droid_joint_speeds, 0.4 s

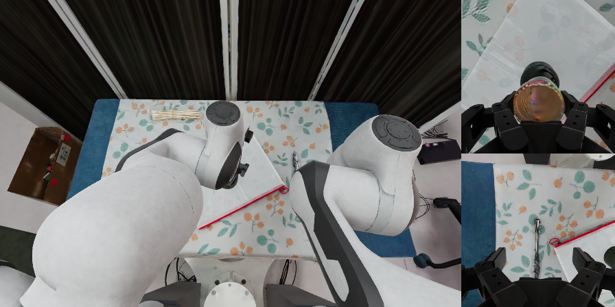R joints -21 -28 27 -157 17 130 123, 367 -222 220, 0 0 -100, -6 100 0, 85. L joints -56 11 30 -136 -10 145 -38, 458 36 120, 0 0 -100, -43 -90 0, 53. Camera 189 10 864, 40 2 -92, 3 -100 -1

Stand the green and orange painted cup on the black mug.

[0.00, 0.00, 0.00, 0.00, 0.00, 0.00, 0.00, 0.00, -0.01, 0.00, 0.00, 0.00, 0.00, 0.01, 0.00, 0.76]
